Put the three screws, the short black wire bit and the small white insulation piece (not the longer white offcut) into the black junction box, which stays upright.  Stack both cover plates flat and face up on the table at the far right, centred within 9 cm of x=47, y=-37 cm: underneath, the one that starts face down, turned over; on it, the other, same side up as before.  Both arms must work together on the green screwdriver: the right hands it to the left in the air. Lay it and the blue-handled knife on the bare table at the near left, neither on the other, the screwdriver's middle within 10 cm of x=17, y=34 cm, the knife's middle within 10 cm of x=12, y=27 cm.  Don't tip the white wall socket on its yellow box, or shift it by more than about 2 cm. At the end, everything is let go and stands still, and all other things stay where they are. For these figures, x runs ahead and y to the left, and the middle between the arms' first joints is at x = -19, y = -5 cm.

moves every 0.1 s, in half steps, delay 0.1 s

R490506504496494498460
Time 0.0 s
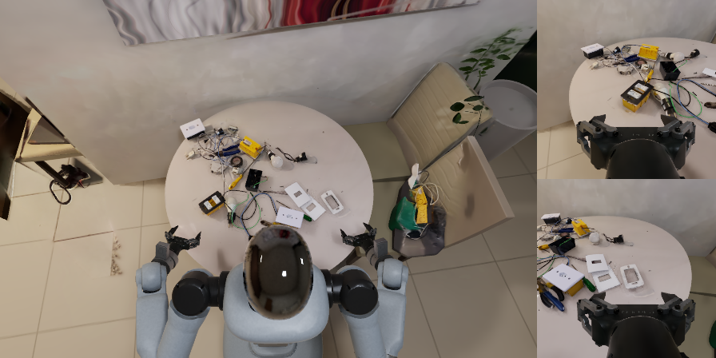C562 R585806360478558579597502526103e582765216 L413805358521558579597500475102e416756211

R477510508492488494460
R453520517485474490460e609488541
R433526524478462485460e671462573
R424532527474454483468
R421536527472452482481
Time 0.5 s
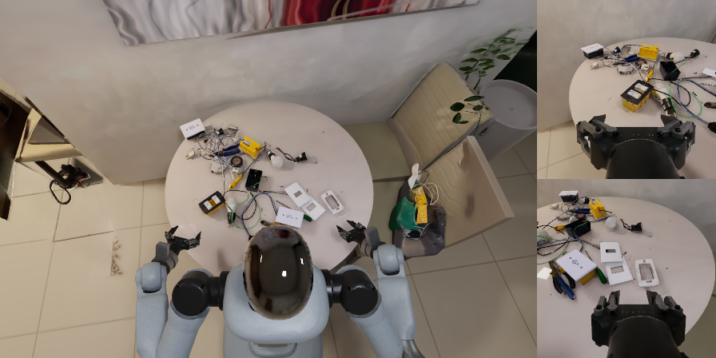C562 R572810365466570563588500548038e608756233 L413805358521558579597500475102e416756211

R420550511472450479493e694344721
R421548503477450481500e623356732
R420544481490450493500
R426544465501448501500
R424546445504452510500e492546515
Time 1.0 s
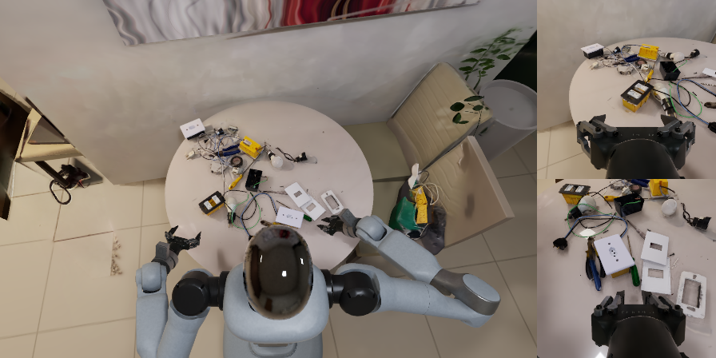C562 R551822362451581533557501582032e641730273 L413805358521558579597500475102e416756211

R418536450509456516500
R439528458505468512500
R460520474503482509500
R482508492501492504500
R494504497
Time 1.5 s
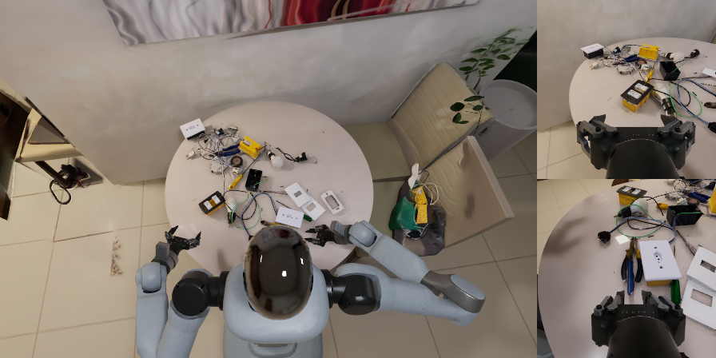C562 R537828354436574522534501594032e639740274 L413805358521558579597500475102e416756211

hold
hold
hold
R497510503
R493520504
R483534505501498501500
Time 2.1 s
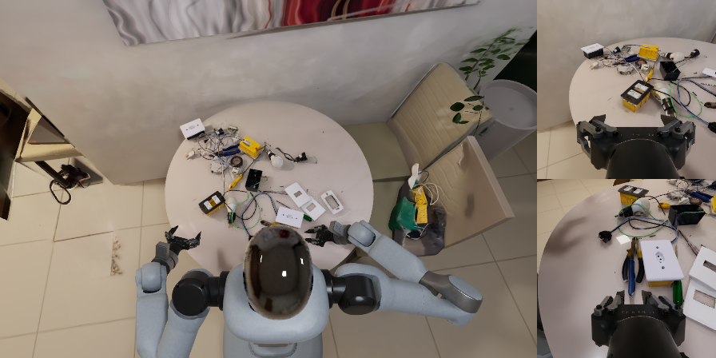C562 R536829354437574522534501594032e638744274 L413805358521558579597500475102e416756211

R477546508
R479538506
R486526505
R493514504
R499506501
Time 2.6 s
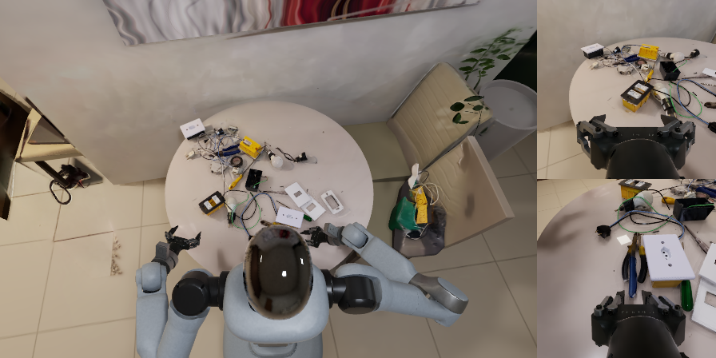C562 R532837356436574522533501594032e634753274 L413805358521558579597500475102e416756211

hold
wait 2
R496502501
R491504503
R491504503
R491504503
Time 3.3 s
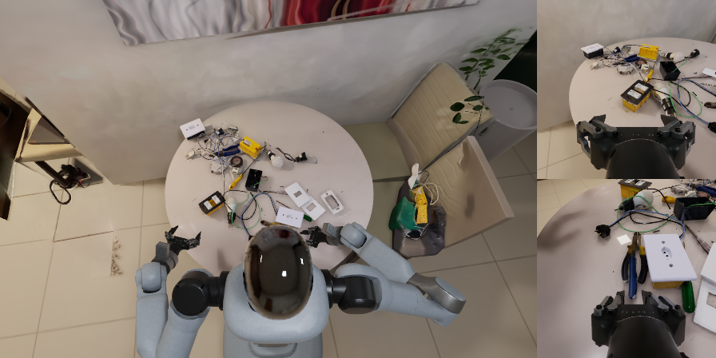C562 R531838356436574522533501594032e633755274 L413805358521558579597500475102e416756211

R490504504
R490504501
R496504501
R499506501
R500506500
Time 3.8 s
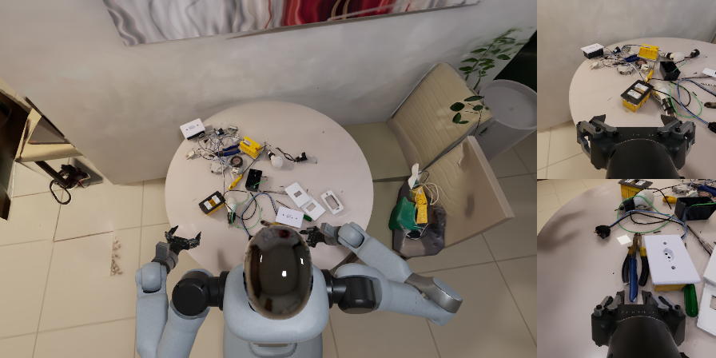C562 R529839357436574522533501594032e632757275 L413805358521558579597500475102e416756211

R500506500e503496509
R500506500e504496510
R503506500
R501504501
R501504501
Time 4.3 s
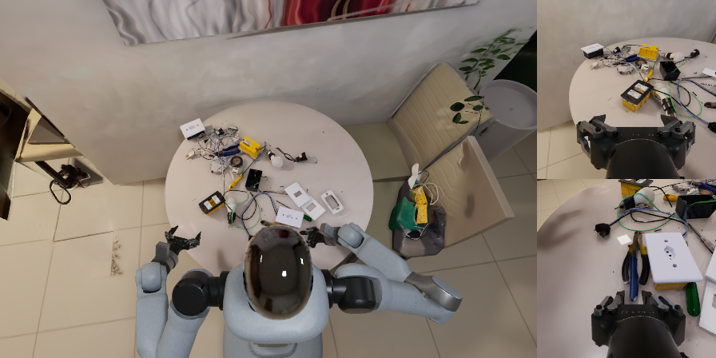C562 R529841356436574522533501594032e632757276 L413805358521558579597500475102e416756211

R500506500
R500508500
R500500500
R500500500
hold
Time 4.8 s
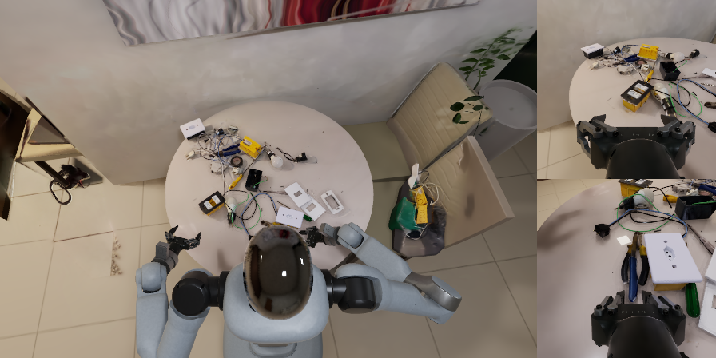C562 R529841357436574522533500594032e632757276 L413805358521558579597500475102e416756211

hold
R500500500500500500468
R500498500500500500468
R499498499500500500479
R499498499501500501484
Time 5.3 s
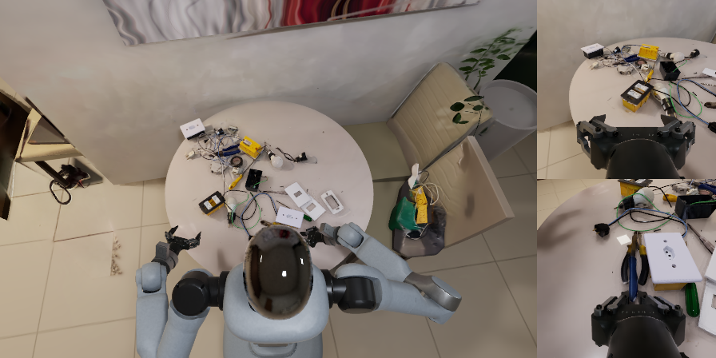C562 R529841357436574522533501594017e632757276 L413805358521558579597500475102e416756211

R500498500501500501484
R500500500500500500484
hold
hold
hold
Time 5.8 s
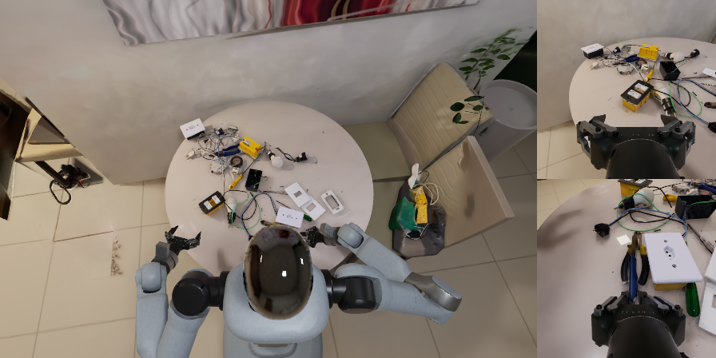C562 R529841357436573522533500594017e633756276 L413805358521558579597500475102e416756211

hold
R500490500
R499480499500498500490
R495456494500488500490
R488434492500482500490
R459432497502482496490
R432440495502482496490
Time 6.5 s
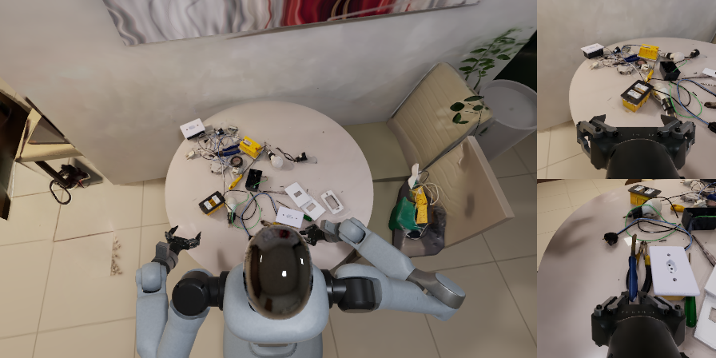C562 R526830355436575515524501597017e633755282 L413805358521558579597500475102e416756211

R396452493501488499490
R383468497502496496490
R370472492499496496490
R384484493499494487490e477362769
R383498494499494484490e432372771
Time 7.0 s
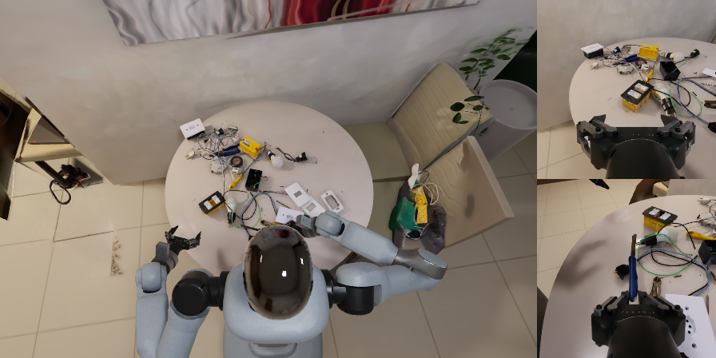C562 R498820354433574511519502598017e625755310 L413805358521558579597500475102e416756211

R379508493501494480490e390390755
R384524498502494479490e363430709
R388528503506490486490e362476639
R388532503503494494490
R388534503500496497490
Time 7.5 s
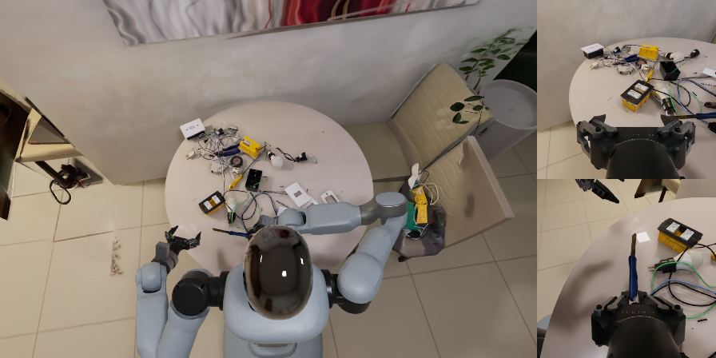C562 R467823353440580509515500599017e600744351 L413805358521558579597500475102e416756211

R400548500e389524545
R412558505e398518534
R446566504
R467566503
R489548502e466492513
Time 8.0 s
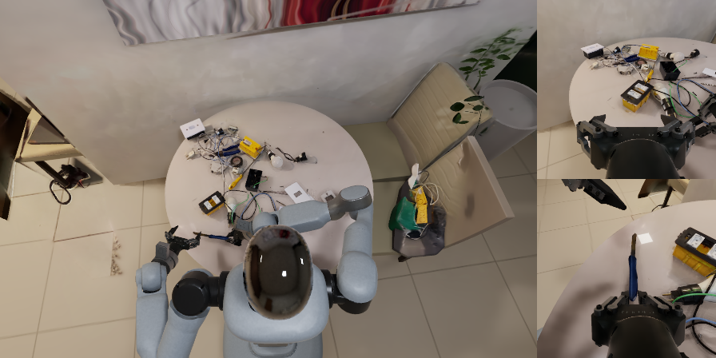C562 R448836353440580508514501599017e579749360 L413805358521558579597500475102e416756211

R499528501e474472519
R504510507503498497516
R504506504500498497516
R501502501500500500513
R503502503
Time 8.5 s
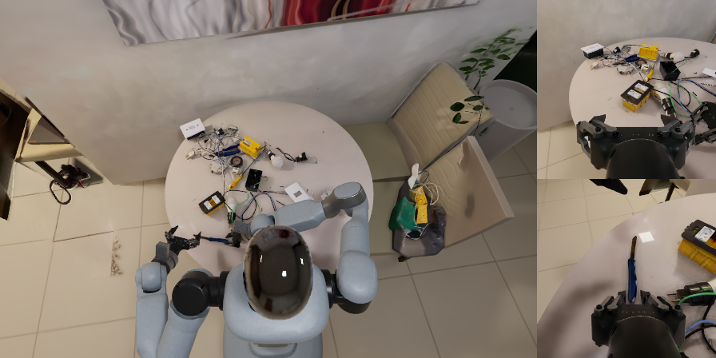C562 R447840353441580507514501599030e575747361 L413805358521558579597500475102e416756211

hold
hold
hold
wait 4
R510488499
R519474496
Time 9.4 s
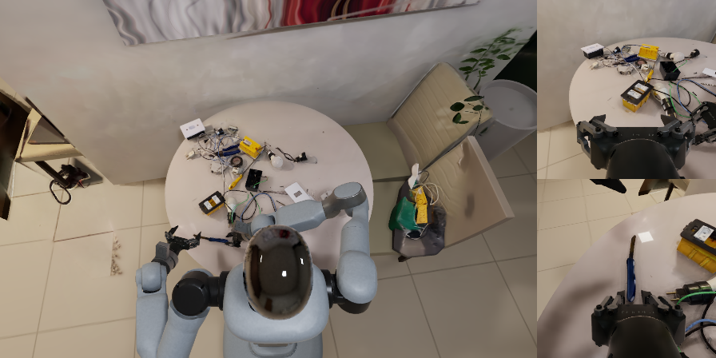C562 R448839353441580507514501599031e577745361 L413805358521558579597500475102e416756211

R543450499500502500500e538444508
R564432501501504501500e558424506
R588430506503508500500
R600436502500512503500
R607446507501514504500
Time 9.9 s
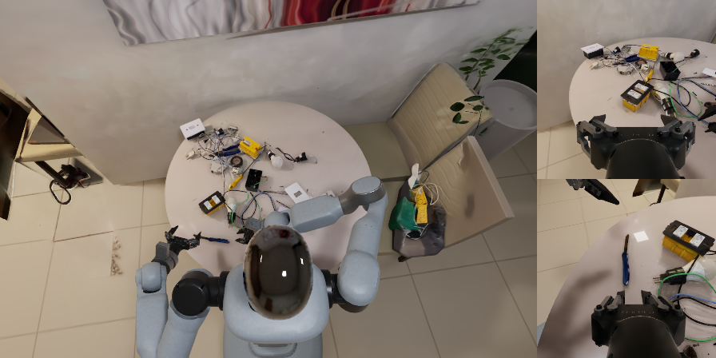C562 R466825353441580512520501598031e593733358 L413805358521558579597500475102e416756211

R611452511501514504500e610434445
R615468516501514504500e604434433
R618480521503514503500
R621494524500516500500
R619496529500516503500
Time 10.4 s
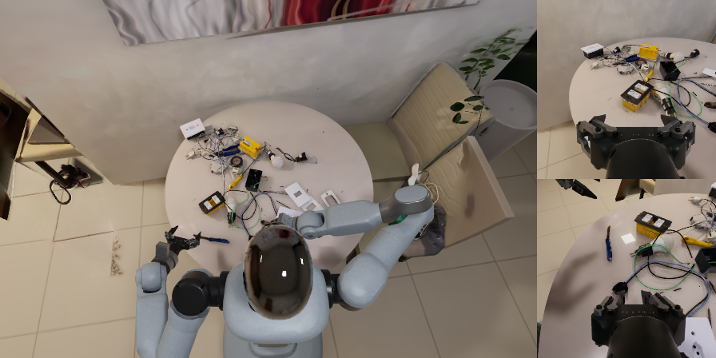C562 R496818358441578520532500595031e621721339 L413805358521558579597500475102e416756211

R621498530501516504500
R623500530500516503500
R622498531500516503500e565494364
R625500537501516501500e552504362
R626510536501518501500
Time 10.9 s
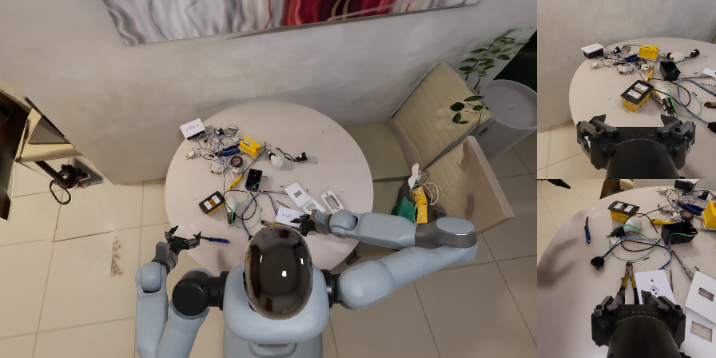C562 R526818365441576527543501590031e638716309 L413805358521558579597500475102e416756211

R622518534503516503500
R614532528501514501500
R608540525500514500500
R579534517500510500500
R555526512500508500500
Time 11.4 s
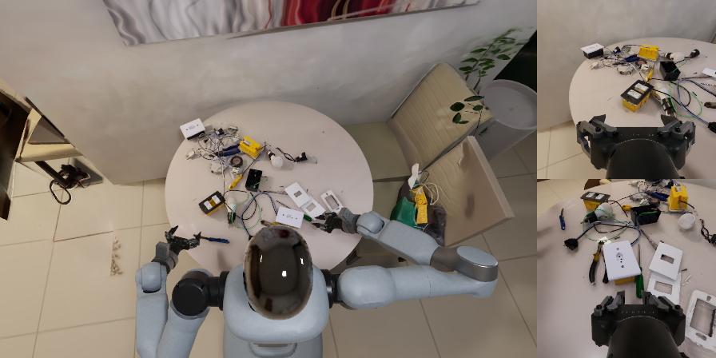C562 R552824371443574535553500585031e643716290 L413805358521558579597500475102e416756211

R524512505
R511506500
hold
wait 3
R490510510
R480520516
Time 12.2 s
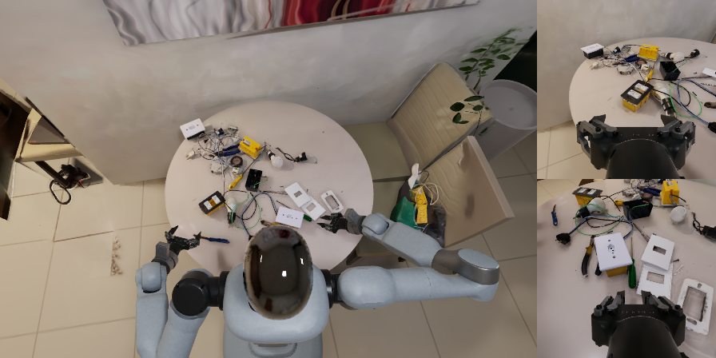C562 R555827372443574536554501584031e642717292 L413805358521558579597500475102e416756211

R459538524
R448552532
R452548525
R465540519
R481524515
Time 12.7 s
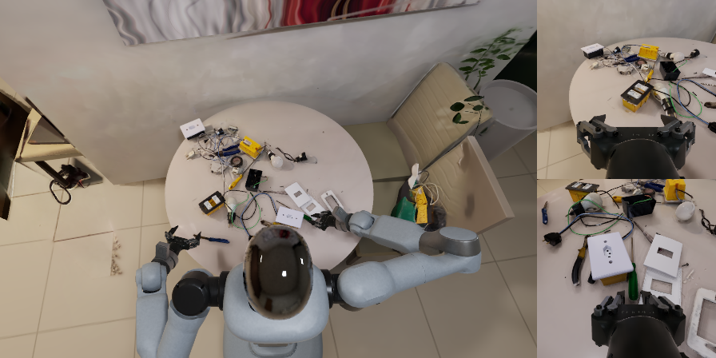C562 R544837378443574536554501584031e639720308 L413805358521558579597500475102e416756211

R488514511e494516517
R495506507500500500469
R497502503500500500469
R499500501500500500479
R499500501500500500480
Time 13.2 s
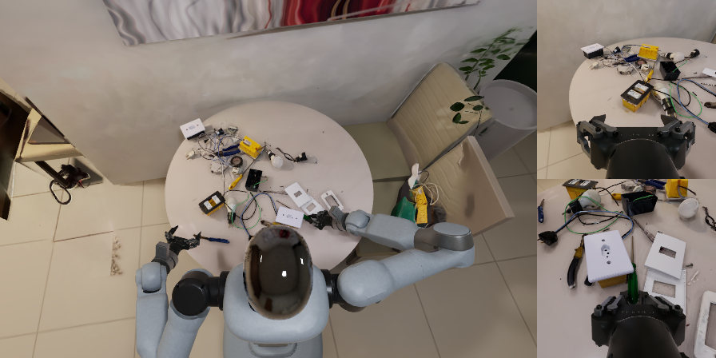C562 R543839379443574536554501584021e638722311 L413805358521558579597500475102e414756212

R499500501500500500480
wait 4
R501492504 L507498507499508501460
R504486507500498500490 L512496516497516503460
R511468517501494501490 L521488532496530504460
R516454529503492500490 L531486542493542504470e354468581
R519436535503492500490 L532484552493548507481e336450608
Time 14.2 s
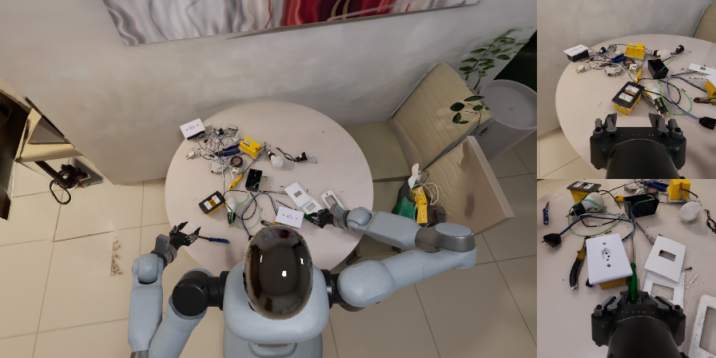C562 R544834381442574533551502586021e638720310 L419803364536560571589501454051e398754224

R513424529503492500490 L533488551490552510491
R489420524503494500490 L535484555491552508500
R460422513503492500490 L533486554491550508500
R421438503501486501490e492506524 L543490550493550507500e409406661
R395456502501482501490e481516553 L555492547493550507500e429382670
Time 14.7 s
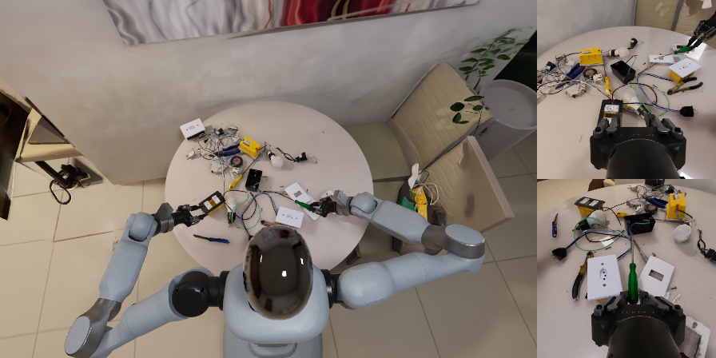C562 R539817386440575529544500590021e638716311 L432798378560568542557501418043e367735261

R380468497500480503490 L575500534495548507500
R380472500501480501490 L589502529498546507500
R388474500501480501490 L602508522497546506500
R397476500501482501490 L605510522498546507500
R428482504501488501490 L605514520498546507500e577426671
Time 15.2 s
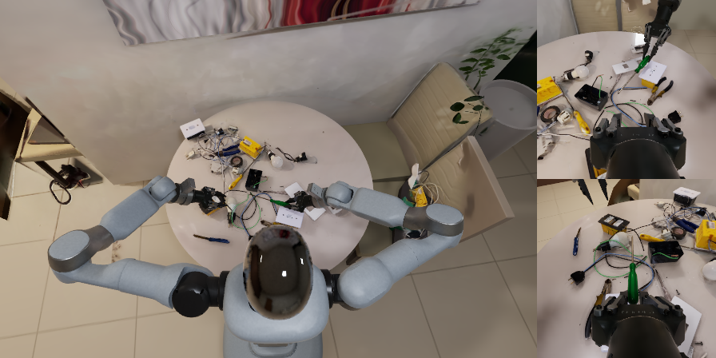C562 R511811386436574518529501596021e630719327 L458797385569571511515501401043e366701308

R450486502500492500490e476508533 L609504524500546506500e586462652
R479494503 L607502527500542503500
R490496501 L602500528500540503500
L570504522500528503500
L546500520501518501500
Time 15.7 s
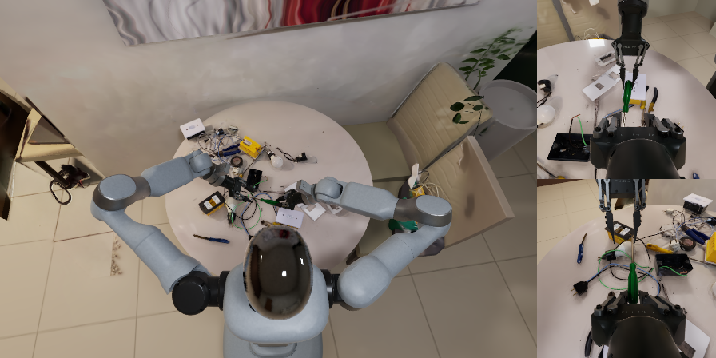C562 R505809386435574516526501597021e626719334 L485797390566573485478500403043e386691341

Re498486504 L515502510500508500500
Re498486504 L507498507
L499502501
hold
hold
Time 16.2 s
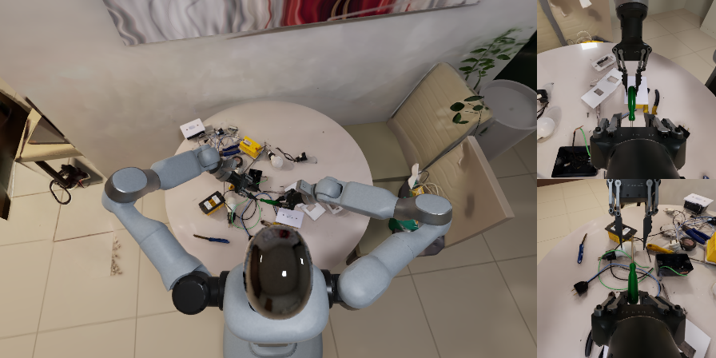C562 R504809386435574516525501597021e626718334 L487798392566573483474500403043e392692347

L513516496
L526530492
L543548485
L553558484
L539544483
L522526491
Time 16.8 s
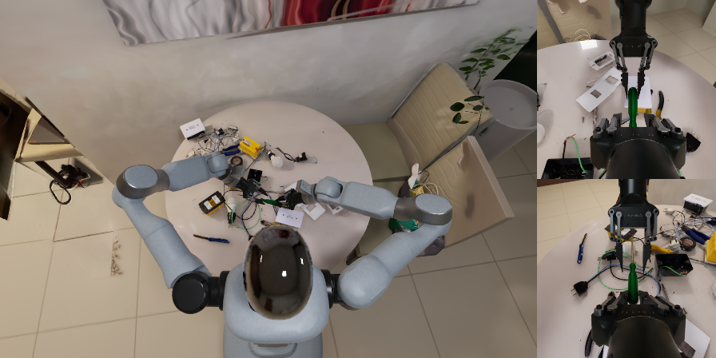C562 R505809386435574516526501597021e626718334 L496809389566573482474500403043e396696351

L508510500501500501460
L503504500500500503460
L501498501501500501470
L501498499500500500482
L501498499500500500482
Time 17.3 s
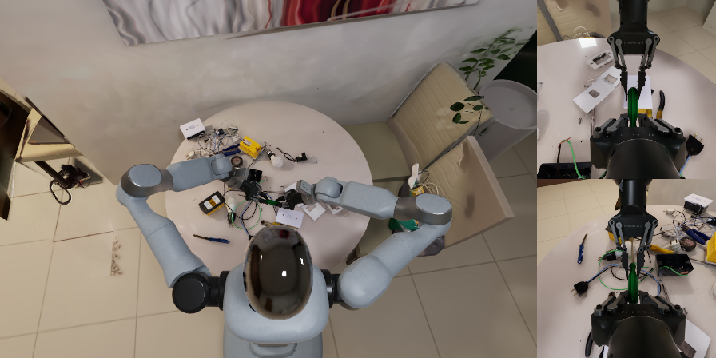C562 R504809386435574516525501597021e626718334 L497810389565574483475500403019e398697353

L501498499500500500482
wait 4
R500500500500500500525
R500500500500500500525
R500500500500500500522
R500500500500500500508 L498502504
L498502504
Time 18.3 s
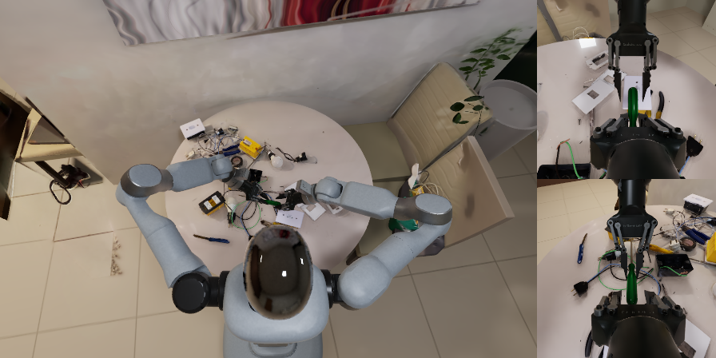C562 R504809386435574516526501597044e626718334 L497810388565574483475500403019e397696353

hold
hold
hold
R510488496 L483500505
R520478495 L467500509
R537470501497506497500 L427504510
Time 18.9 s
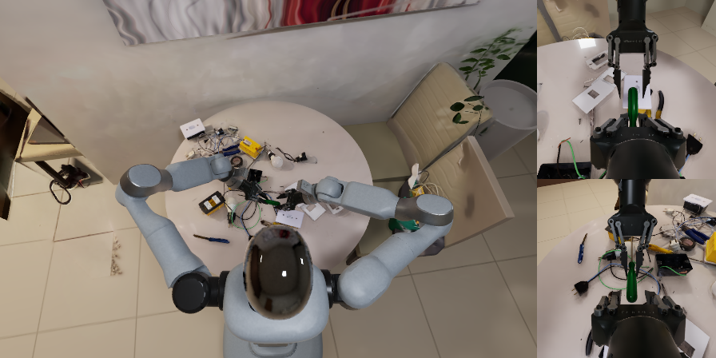C562 R507807386435574516526501597045e627717333 L494810389565574482474500403019e395697350

R551470508495512494500 L401504505
R551490529488524490540 L384506490
R551514546481534485540 L384504472
R547530560478538482537e473478539 L384506457
R546536564477540481519e463474551 L387506452e431516420
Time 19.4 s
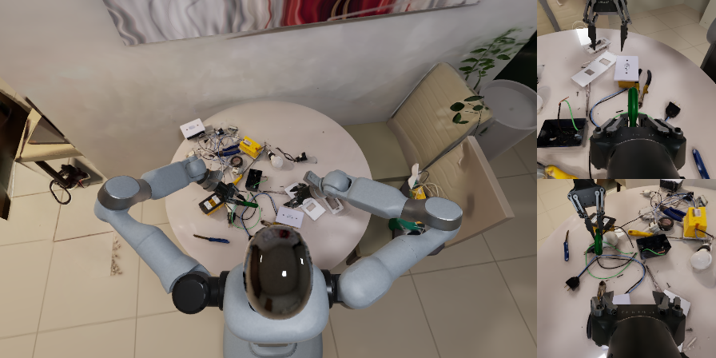C562 R519807394448583519549511586084e627713332 L466811385565574483474500403019e381697337

R551546564477538478508 L387506452e434520417
R551550561478538479500 L389506453
R553560552482534481500 L391508456
R552568542484530482500 L390510458
R540558523486522488500e456484538 L403534469
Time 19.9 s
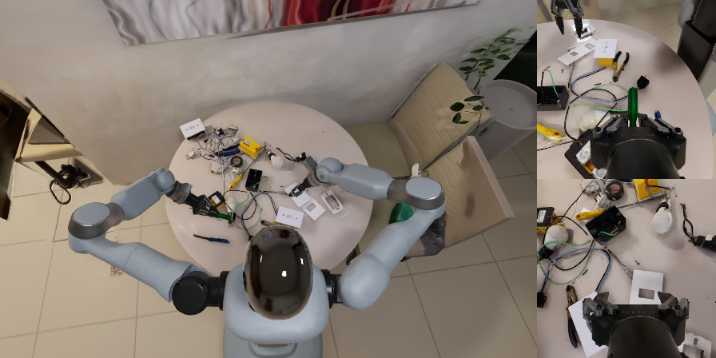C562 R531821407468594516577515562092e616706345 L436813372565574482474500404019e368702320

R529542514492512491500e465484527 L417558481
R515520508496506496500 L434586488
R506506503 L445604497
Re480468511 L462592497e514542539
Re473458515 L472572502e512542527
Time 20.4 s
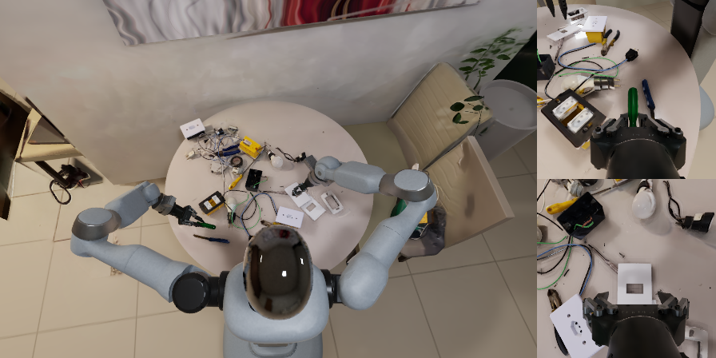C562 R534826409472595514581516557092e610703350 L421833369565574482474500403019e368708321

R504500502 L486542505
L494522503
Re480474508 L498508504500500500520
Re480472508 L501504501500500500520
L500500500500500500516
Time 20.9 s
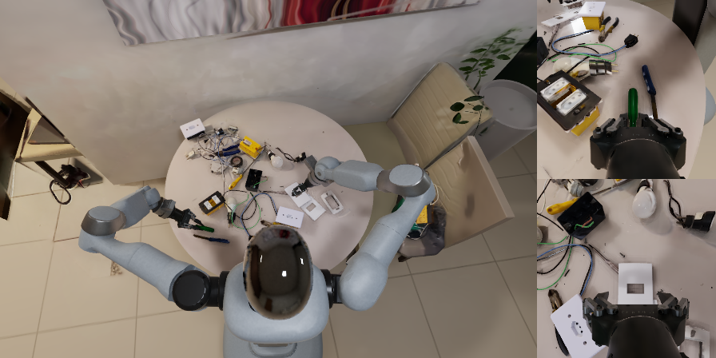C562 R535826409473595514580515557092e607698351 L420839370565574483474500403033e369713324

L500500500500500500505
hold
hold
hold
hold
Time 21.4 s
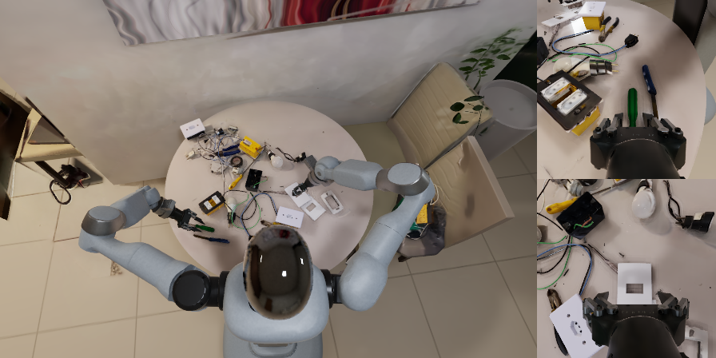C562 R535826409473595514581515557092e605698352 L420839370565574483474500403038e369713324

hold
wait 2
R497522503503500500500
R496544504
R496560498501500499500e468520527
R494562503e464520528
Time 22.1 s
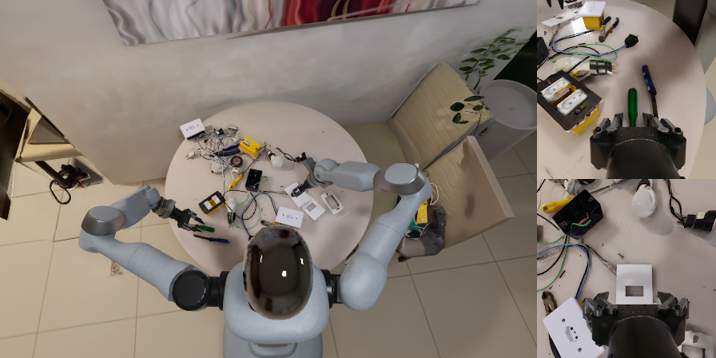C562 R533833410472595516581514557092e603700354 L420839370565574483474500403038e369713324

R499544499
R501526499
R501510501501500499460
R500506500501500499460e488494505
R500502497499500499460e488492505
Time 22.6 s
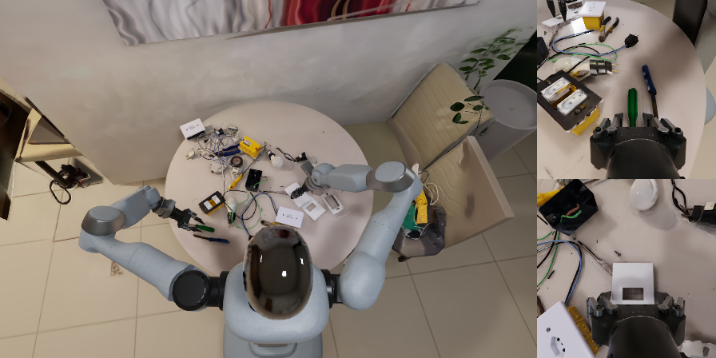C562 R533839411473595517581513557079e599702357 L420839370565574483474500403038e369713324

R500502494499498499460
R502502496500498500460
R502504496500500500460
R502502496
R502502496
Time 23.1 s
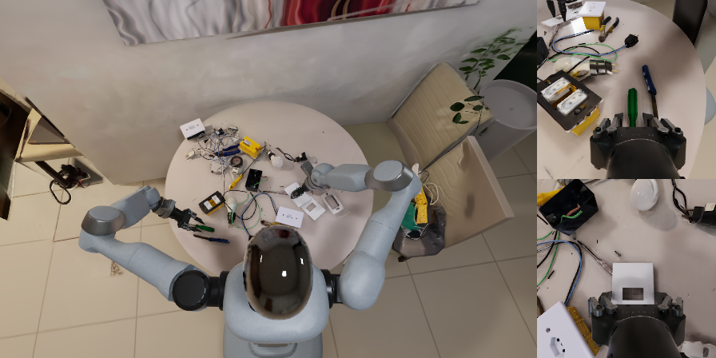C562 R533839411473595517581513557079e598701357 L420839370565574483474500403038e369713324

R500502497
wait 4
R500494500
R500486503
R499470523501496499490
R497456547504492496490e467460509
R496460578509484492490e441464522
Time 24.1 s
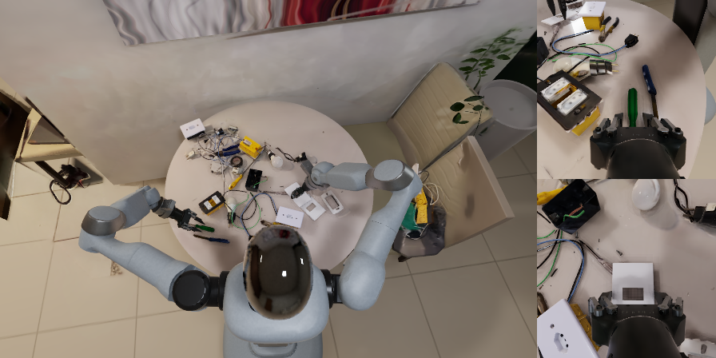C562 R533835412474595515579512560079e595700358 L420839370565574483474500403038e369713324

R497472593512474486490
R499502591512476486490
R497524582510482490490
R499538552506492495490
R500536538
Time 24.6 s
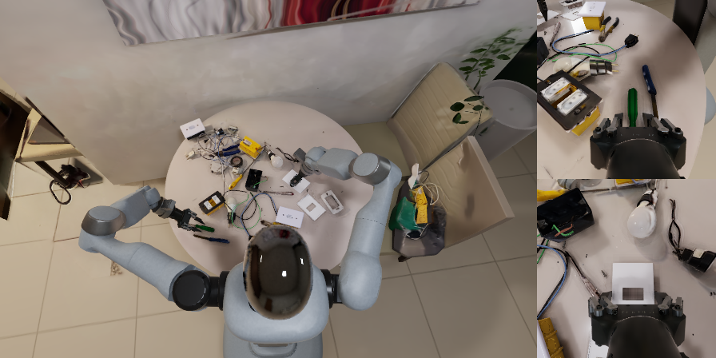C562 R532838430480596517568501573079e583700364 L420839370565574483474500403038e369713324

R499524520
R498510513
R498498510503498500514
R498498507503498500514
R497498506500500500512
